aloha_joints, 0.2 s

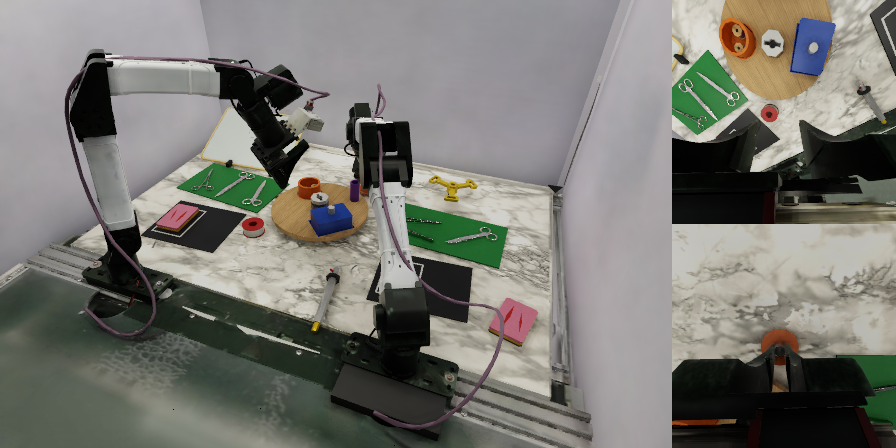R joints 26 147 128 -35 17 22, 560 -70 33, 63 -2 -78, -3 -100 0, 17. L joints -43 94 85 -55 -7 -2, 282 70 178, 40 -21 -89, -61 -79 -9, 65. Camera -473 -370 673, 75 29 -59, 37 -93 0
[-0.758, 1.642, 1.482, -0.954, -0.123, -0.040, 0.75, 0.459, 2.574, 2.237, -0.612, 0.297, 0.392, 0.19]

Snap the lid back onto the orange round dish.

[-0.858, 1.614, 1.448, -0.972, -0.153, 0.137, 0.76, 0.459, 2.572, 2.233, -0.599, 0.299, 0.393, 0.00]
